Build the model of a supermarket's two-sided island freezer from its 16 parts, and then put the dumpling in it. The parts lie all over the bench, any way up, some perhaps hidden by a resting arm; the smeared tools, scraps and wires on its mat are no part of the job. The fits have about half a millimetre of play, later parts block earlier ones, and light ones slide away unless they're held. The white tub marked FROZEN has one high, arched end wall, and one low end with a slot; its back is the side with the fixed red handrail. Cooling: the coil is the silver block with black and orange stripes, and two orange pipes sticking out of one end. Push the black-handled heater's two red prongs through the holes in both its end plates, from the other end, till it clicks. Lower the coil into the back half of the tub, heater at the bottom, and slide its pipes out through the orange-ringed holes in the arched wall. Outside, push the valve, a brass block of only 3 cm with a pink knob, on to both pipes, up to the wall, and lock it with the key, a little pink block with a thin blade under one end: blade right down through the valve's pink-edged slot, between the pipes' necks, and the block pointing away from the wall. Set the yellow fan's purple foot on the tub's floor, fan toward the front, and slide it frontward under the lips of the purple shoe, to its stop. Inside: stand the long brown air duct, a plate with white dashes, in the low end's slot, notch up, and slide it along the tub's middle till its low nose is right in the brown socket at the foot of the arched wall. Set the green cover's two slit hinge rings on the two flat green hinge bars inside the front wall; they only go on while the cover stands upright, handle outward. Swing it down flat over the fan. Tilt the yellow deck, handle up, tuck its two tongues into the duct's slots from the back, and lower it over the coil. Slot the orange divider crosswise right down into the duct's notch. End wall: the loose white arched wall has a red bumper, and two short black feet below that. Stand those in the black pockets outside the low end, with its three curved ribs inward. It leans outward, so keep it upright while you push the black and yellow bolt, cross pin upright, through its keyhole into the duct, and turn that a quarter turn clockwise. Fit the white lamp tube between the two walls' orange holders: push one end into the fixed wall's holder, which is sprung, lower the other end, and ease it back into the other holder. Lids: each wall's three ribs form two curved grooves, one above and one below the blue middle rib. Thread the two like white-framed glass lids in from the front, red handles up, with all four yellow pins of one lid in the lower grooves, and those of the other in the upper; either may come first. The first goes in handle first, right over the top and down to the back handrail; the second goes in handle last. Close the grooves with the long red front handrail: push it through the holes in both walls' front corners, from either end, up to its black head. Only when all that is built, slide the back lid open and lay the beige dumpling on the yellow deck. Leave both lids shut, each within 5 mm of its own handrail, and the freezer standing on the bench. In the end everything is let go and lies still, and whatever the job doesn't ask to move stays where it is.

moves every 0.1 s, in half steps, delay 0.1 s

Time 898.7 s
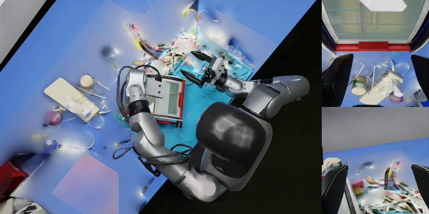C580 R528766338410492544541523588072e609749314 L487774311490599495492494401068e499713272

L486494519507498510500
L483494518509498511500
L483494518508498512500
L487490516507498510500
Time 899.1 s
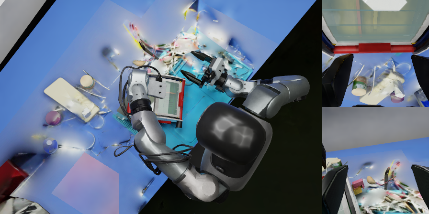C580 R528766338410492544541523588072e609749314 L487777312486599494491493401068e500714273

L489484517507498507500
L487478516511498505500
L488478515509498503500
L488478515508498504500
